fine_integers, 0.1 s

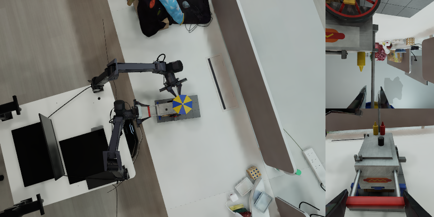R 282 31 140, 96 -16 -23, -16 -99 -2, 67. L 477 58 202, 10 -90 -42, 99 12 -1, 21. Camera 334 -94 1469, 3 9 -100, 95 -30 0
28172,3103,13990,23860,-2136,18904,6701,47731,5823,20188,14080,15928,-9133,2142

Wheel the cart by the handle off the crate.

28394,3102,14232,24323,-2013,18296,2660,46781,9544,21671,14214,15855,-9097,2198
